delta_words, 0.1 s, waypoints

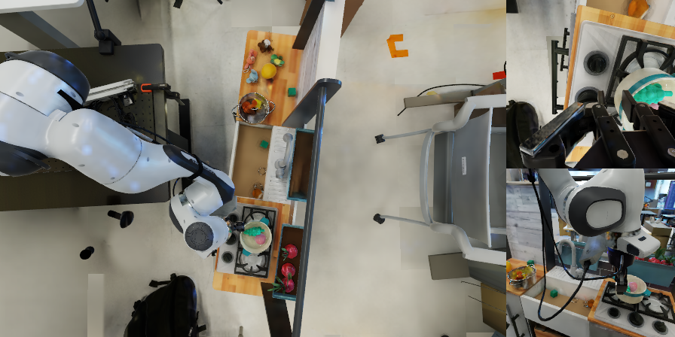R -85 956 -177, 11 99 -11, 99 -10 7, 22. Camera 1092, 0 100 4, 100 0 0

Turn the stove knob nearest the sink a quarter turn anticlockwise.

R left 1 down 7 away 7 tipaway 1 tipleft 1 open 1
